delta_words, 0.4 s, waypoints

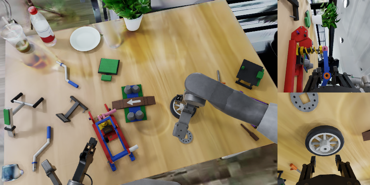R 184 785 323, 8 97 24, -95 0 30, 45. L -164 778 172, 30 0 95, -1 -100 1, 28. Camera 878, 0 90 43, 100 0 0

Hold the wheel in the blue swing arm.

R right 3 down 48 away 11 tipaway 0 open 1 L right 0 open 1
